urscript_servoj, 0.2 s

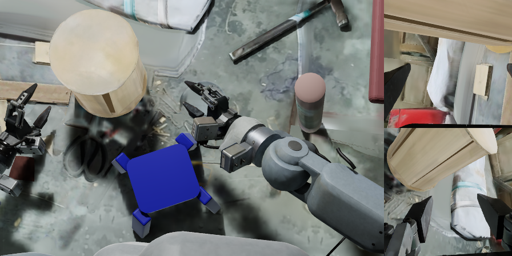R joints -44 51 -37 103 -23 -13 -9, 406 71 230, 52 69 -50, 69 -1 72, 53. L joints 75 -45 -3 -51 52 -32 -47, 395 412 124, 90 -39 -22, -28 -12 -95, 101. Camera 106 31 1441, 18 2 -98, 10 -99 0
servoj([-0.7720, 0.8818, -0.6453, 1.7917, -0.3936, -0.2259, -0.1515]) # right
rq_move(121) # right
servoj([1.3127, -0.7810, -0.0498, -0.8886, 0.9005, -0.5537, -0.8275]) # left
rq_move(0) # left

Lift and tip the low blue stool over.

servoj([-0.7899, 0.7717, -0.6738, 1.9729, -0.4793, -0.3193, -0.1693]) # right
rq_move(72) # right
